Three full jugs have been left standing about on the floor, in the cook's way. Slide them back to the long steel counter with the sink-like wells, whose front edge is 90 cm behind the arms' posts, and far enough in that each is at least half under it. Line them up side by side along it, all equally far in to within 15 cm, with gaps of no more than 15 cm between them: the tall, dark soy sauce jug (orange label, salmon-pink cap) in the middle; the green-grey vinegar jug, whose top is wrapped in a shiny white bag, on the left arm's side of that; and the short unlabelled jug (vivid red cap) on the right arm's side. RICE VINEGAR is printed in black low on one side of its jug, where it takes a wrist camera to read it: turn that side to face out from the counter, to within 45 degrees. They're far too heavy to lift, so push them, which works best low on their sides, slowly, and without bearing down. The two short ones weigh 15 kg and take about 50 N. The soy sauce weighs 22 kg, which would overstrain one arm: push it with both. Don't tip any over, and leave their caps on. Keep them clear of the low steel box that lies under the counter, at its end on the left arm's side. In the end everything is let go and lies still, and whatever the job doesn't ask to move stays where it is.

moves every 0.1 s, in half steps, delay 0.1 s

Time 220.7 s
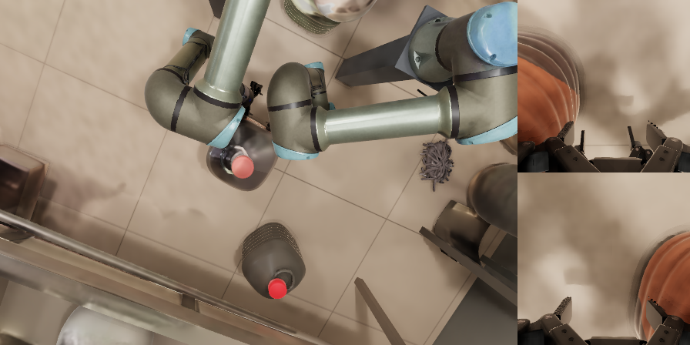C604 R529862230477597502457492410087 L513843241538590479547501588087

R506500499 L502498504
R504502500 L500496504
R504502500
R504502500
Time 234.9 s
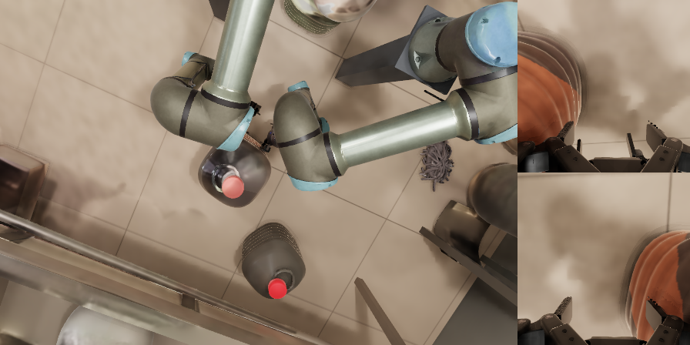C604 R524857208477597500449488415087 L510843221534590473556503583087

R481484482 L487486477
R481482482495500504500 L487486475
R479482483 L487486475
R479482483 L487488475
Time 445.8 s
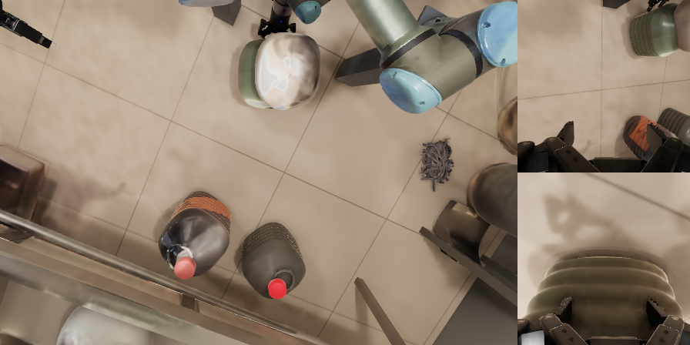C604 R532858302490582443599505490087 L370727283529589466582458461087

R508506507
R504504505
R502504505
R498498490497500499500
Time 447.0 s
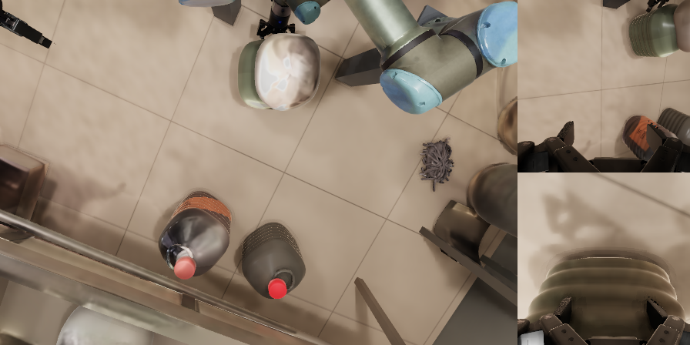C604 R531858301490581443599504489088 L370727283529589466582458461087

R498496470498500501500
R500500500500500500500
R500500500
R505502502
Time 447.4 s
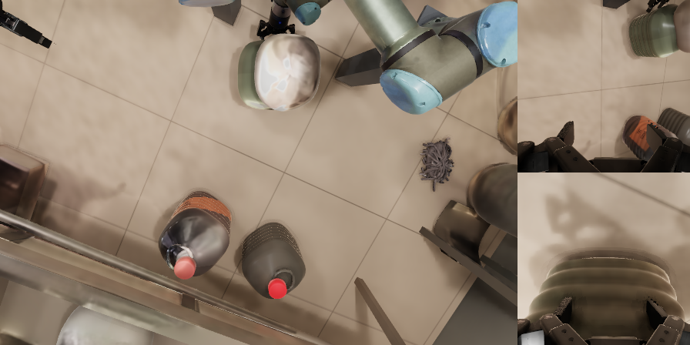C604 R531858301490582444599505490087 L370727283529589466582458461087

hold
hold
R497498493497498499500
R494498483494498501500
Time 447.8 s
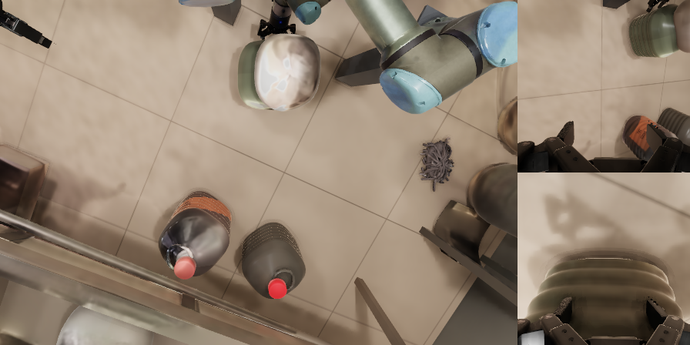C604 R532858301490581443599504490087 L370727283529589466582458461087

R492496482
R494496481
R493494475
R490494474
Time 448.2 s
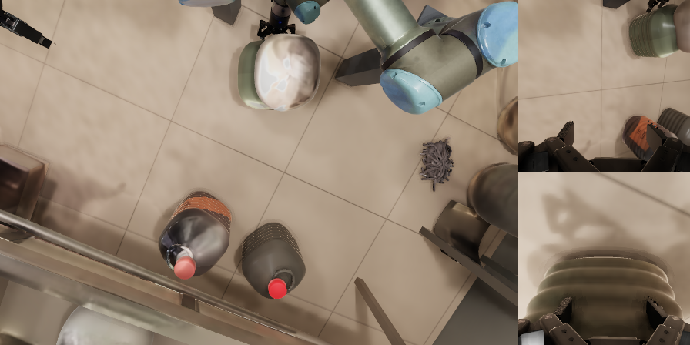C604 R531858301491581442599505490088 L370727283529589466582458461087

R496496471
R493494470
R500496467498500501500
R492494464
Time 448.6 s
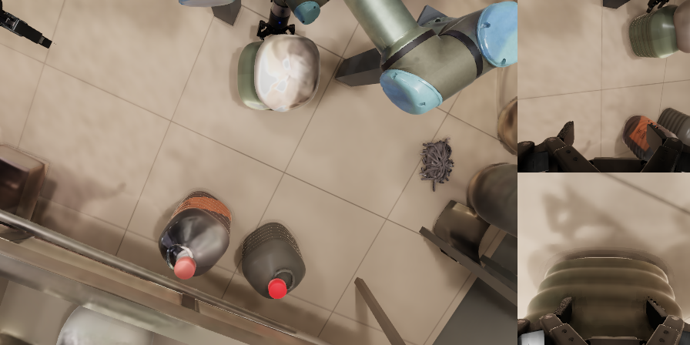C604 R531858300491581442599505490087 L370727283529589466582458461087

R500500500500500500500
R500500500
R508506507
R502504505
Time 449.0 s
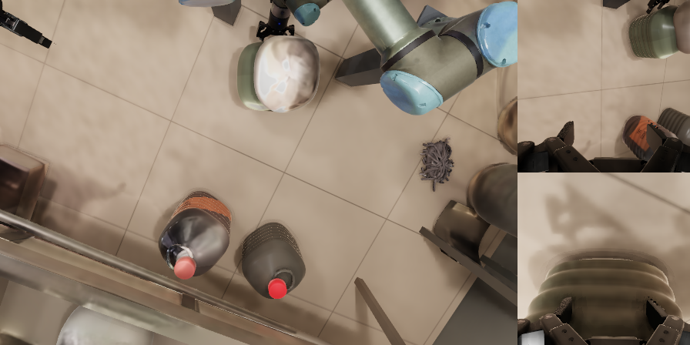C604 R531858300491581443599505490087 L370727283529589466582458461087

R501504506
R496498491496498500500
R494498483491498500500
R492496482494500501500
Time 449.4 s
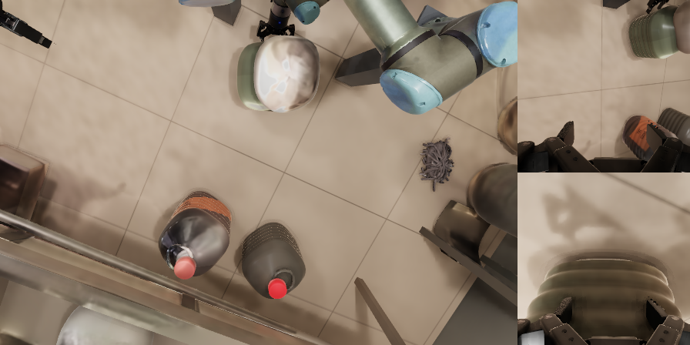C604 R531858299491580440600504491087 L370727283529589466582458461087

R494498487
R498498486
R499498483
R501498478
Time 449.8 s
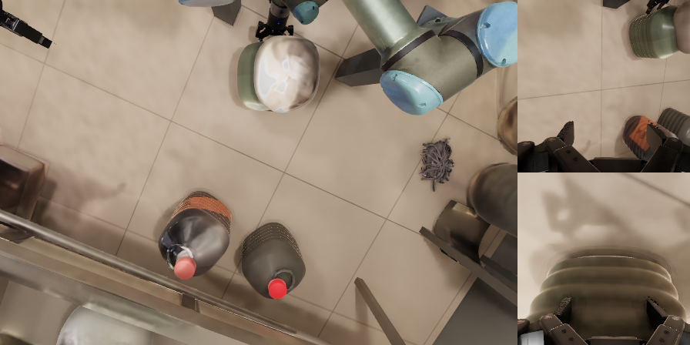C604 R530858299490580441599505491088 L370727283529589466582458461087

R497496475
R499496470496498502500
R495496469
R500500500500500500500
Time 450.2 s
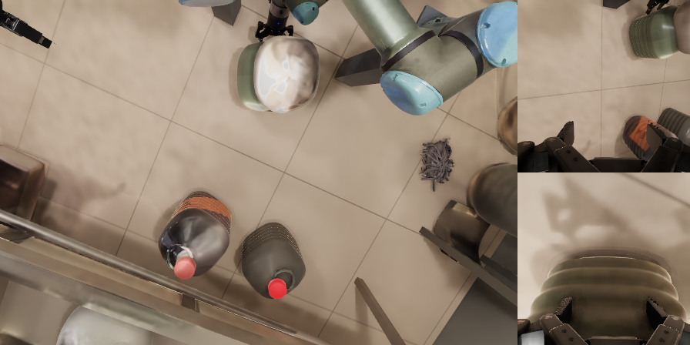C604 R530858299490580441599505491087 L370727283529589466582458461087

R500500500
R513502514
R506500513
R503500507
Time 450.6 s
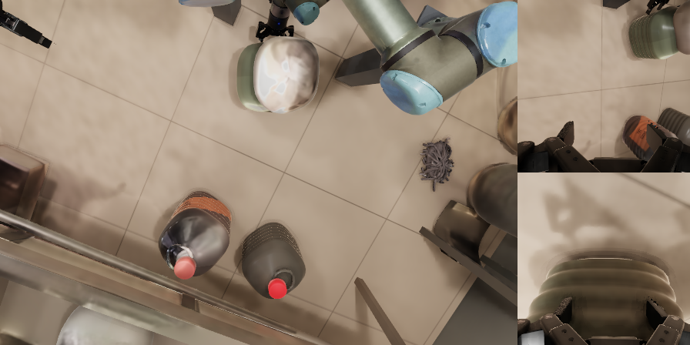C604 R531858300490580441599505490087 L370727283529589466582458461087

hold
R497498493497498499500
R495496485494498501500
R493496484
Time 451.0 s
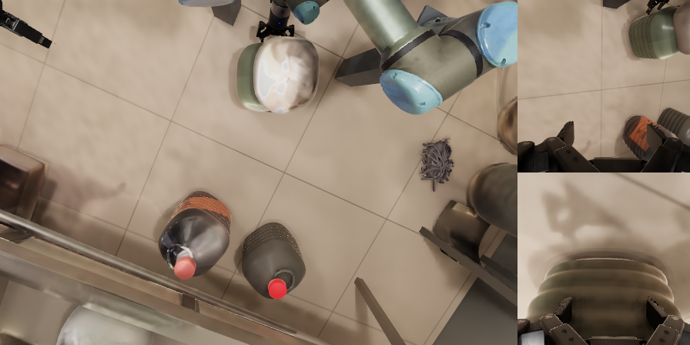C604 R531858298491579440600505491087 L370727283529589466582458461087

R493498490
R495498489
R498498486
R499496483
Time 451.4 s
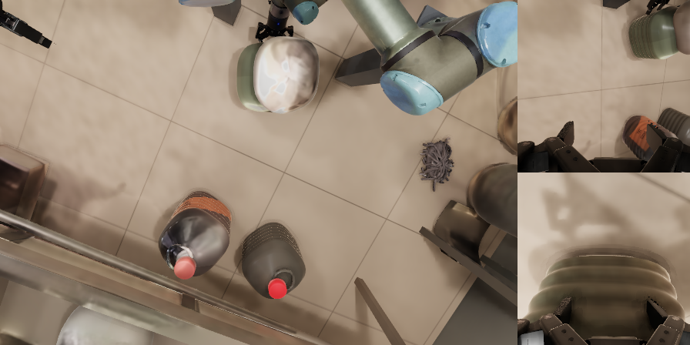C604 R530858298491579440599505491087 L370727283529589466582458461087

R496496477
R500496476498500501500
R497494473
R497494464
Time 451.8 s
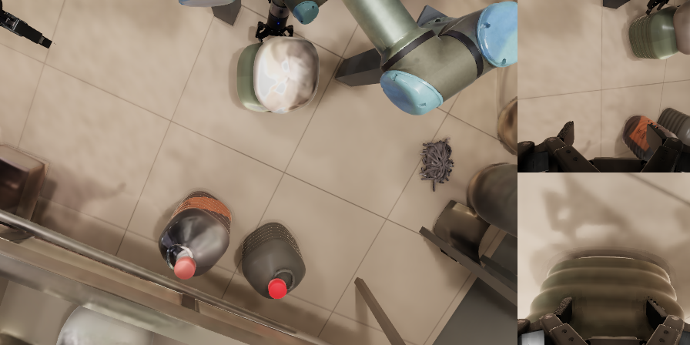C604 R530858299490580440599506491087 L370727283529589466582458461087

R495494465
R501496462496498502500
R496494462
R500500500500500500500
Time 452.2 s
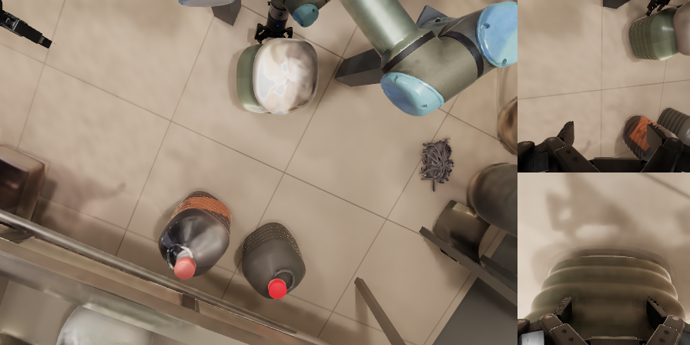C604 R529858297490580441599506492087 L370727283529589466582458461087

R500500500
R506502504
hold
hold
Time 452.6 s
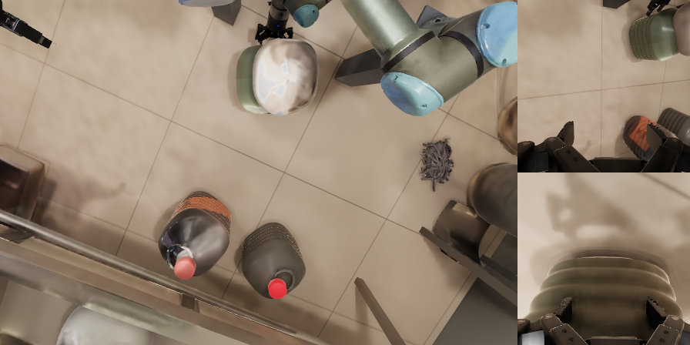C604 R529858297490581442599506492087 L370727283529589466582458461087

R499498492
R495498485500498500500
R494498483
R494498483
R498496481
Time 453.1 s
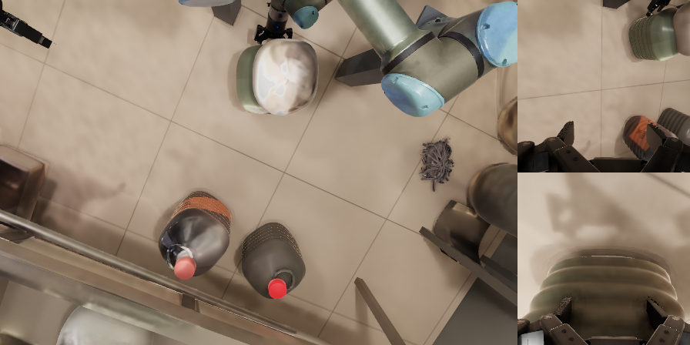C604 R529858297490581442599507492088 L370727283529589466582458461087

R499494478
R499494474
R497494473
R500500500500500500500
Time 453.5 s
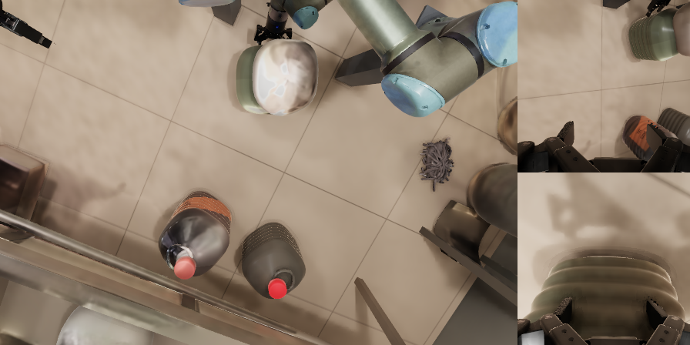C604 R529858296490581443600507493087 L370727283529589466582458461087

R500500500
R505502502
hold
hold
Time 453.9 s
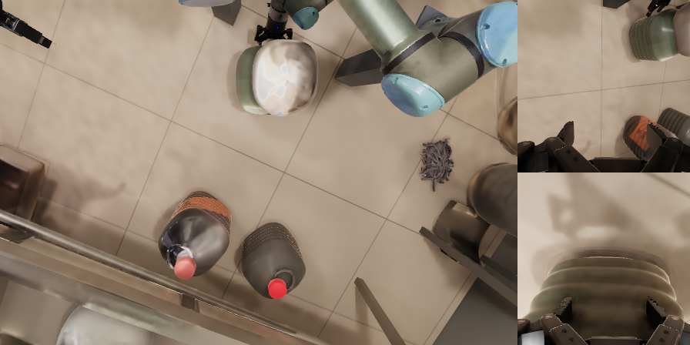C604 R529858296490581443599507492087 L370727283529589466582458461087

R499498492
R495496485
R494496481
R495496480
R498496477
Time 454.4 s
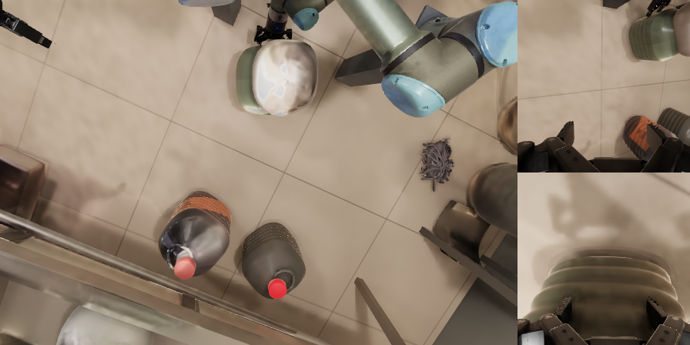C604 R528857296490582443599507492087 L370727283529589466582458461087

R493496475
R500496471
R495494469496500502500
R499494463
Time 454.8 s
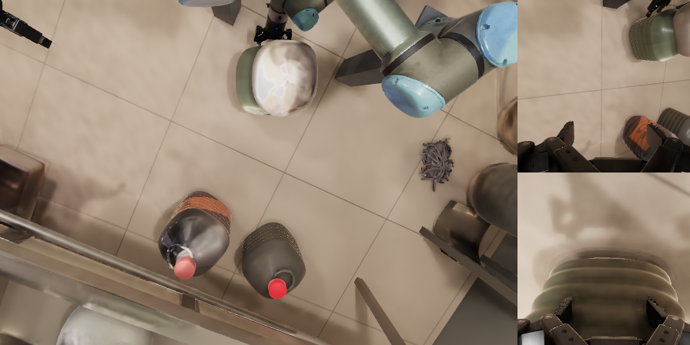C604 R528857296490582444600507493087 L370727283529589466582458461087

R495494465495500502500
R500500500500500500500
R500500500
R507506510
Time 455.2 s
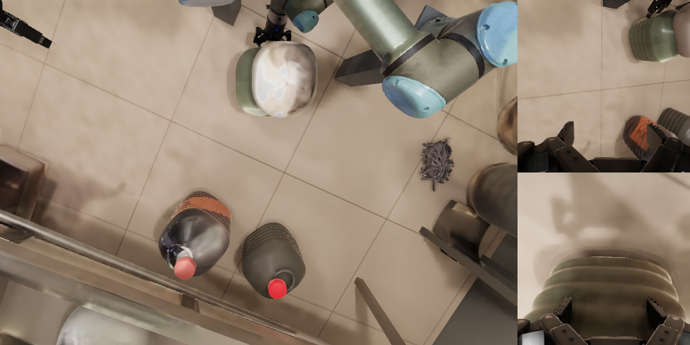C604 R528857295490583444599508493087 L370727283529589466582458461087

R501504508
R501504506
R497498493497498499500
R495498485493498499500
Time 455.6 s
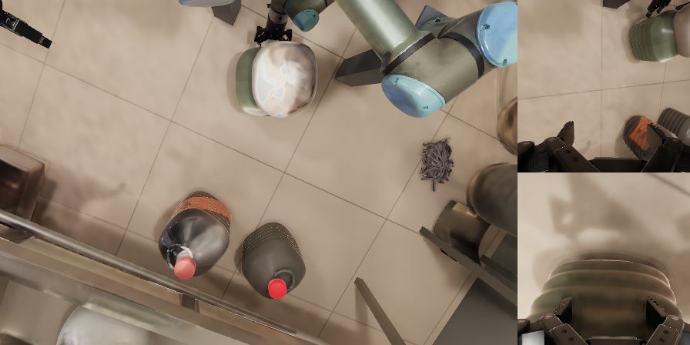C604 R528858296490582444599508493087 L370727283529589466582458461087

R494496483
R492496488
R496496486
R497496484
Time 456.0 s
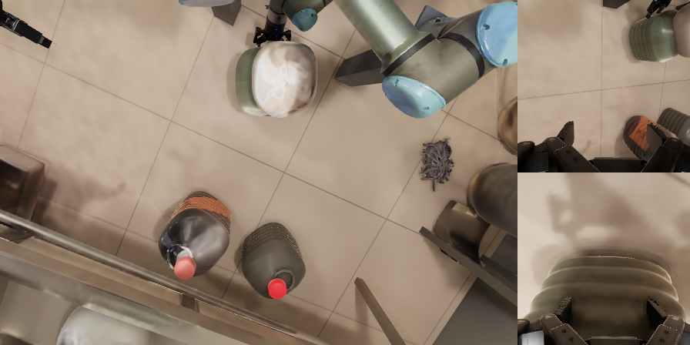C604 R527858295490581442600507493087 L370727283529589466582458461087

R496496477501500502500
R496496476
R500496471
R493494470500500504500
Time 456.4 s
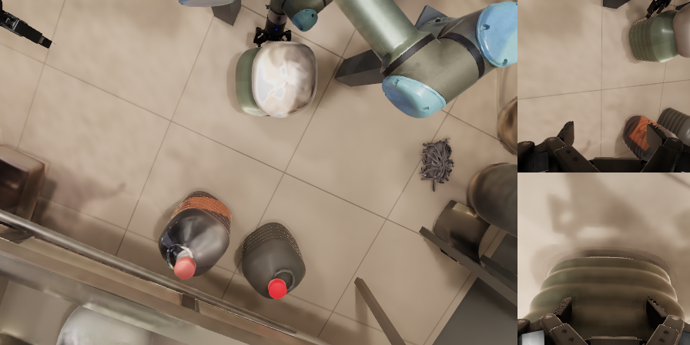C604 R527858294490582444599508493088 L370727283529589466582458461087

R500500500500500500500
R500500500
R504504505
R502504504
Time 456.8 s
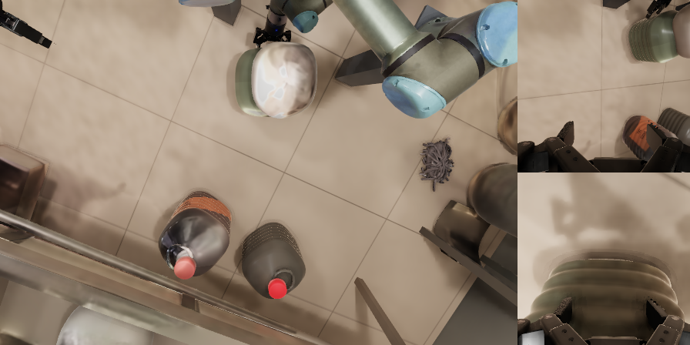C604 R527858294490582444599508493087 L370727283529589466582458461087

R501504506
R499498492496498500500
R496496482489498500500
R494496483492500501500
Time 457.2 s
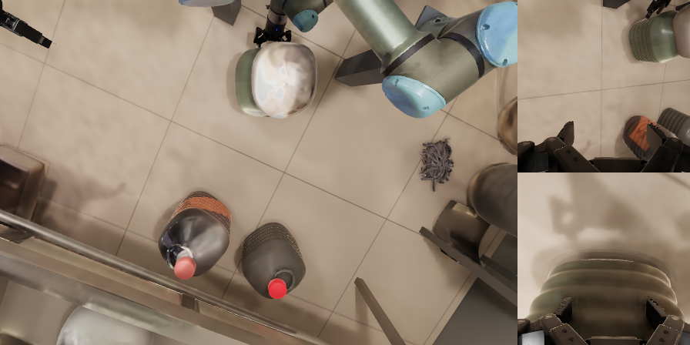C604 R528858294490581443599508494087 L370727283529589466582458461087

R494498487
R497498484
R500498480
R503496477
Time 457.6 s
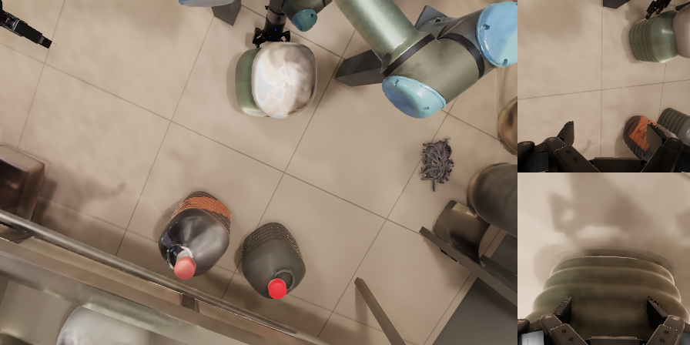C604 R526858294489581442599509493088 L370727283529589466582458461087

R504494474496500502500
R504494474
R502494475
R503496472496498500500
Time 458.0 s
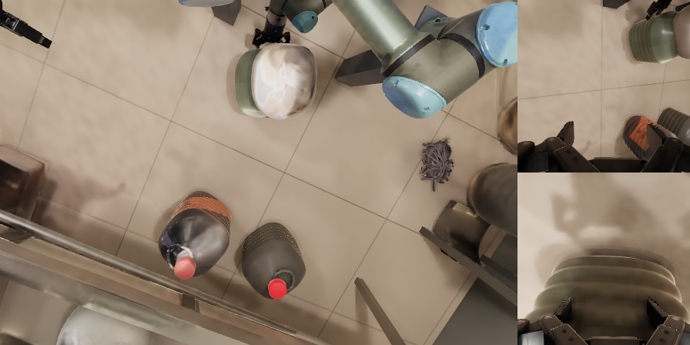C604 R526858293489581442599509493087 L370727283529589466582458461087

R499494470
R501494464496496502500
R496492462
R502492462
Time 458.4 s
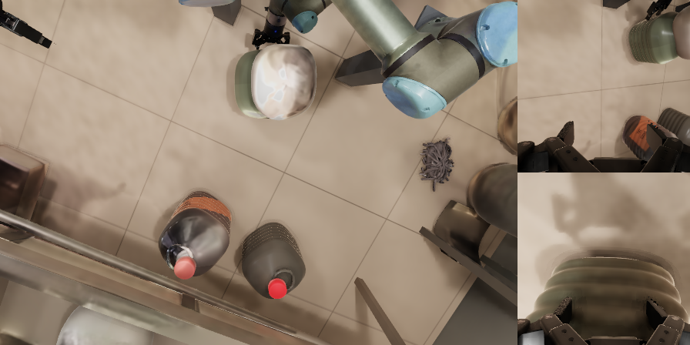C604 R526858292489581442599510494087 L370727283529589466582458461087

R498492466495498504500
R500500500500500500500
R500500500
R508508514
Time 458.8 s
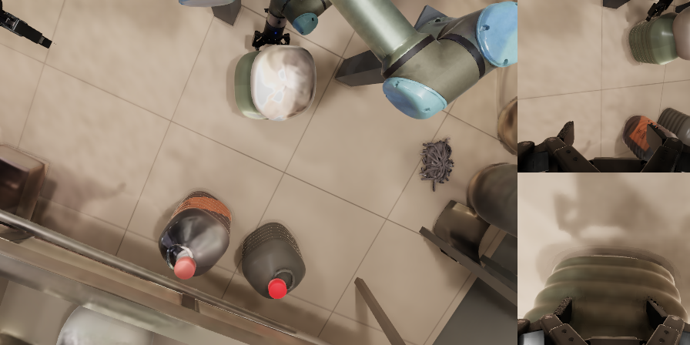C604 R526858292488581443599511495087 L370727283529589466582458461087

R502506510
R501504508
hold
R497498493
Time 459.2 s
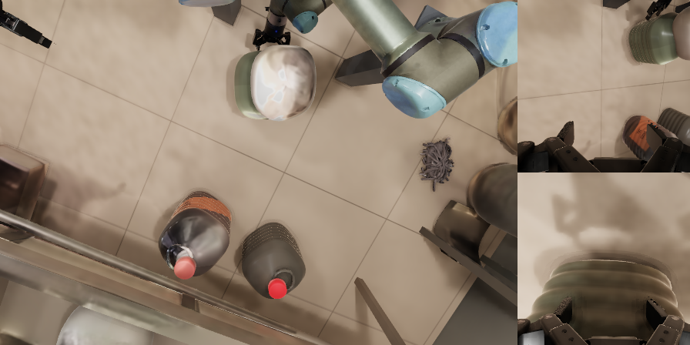C604 R526858293488581442599510494087 L370727283529589466582458461087

R495496485500498500500
R494496483
R497496488
R496496491
R496496486
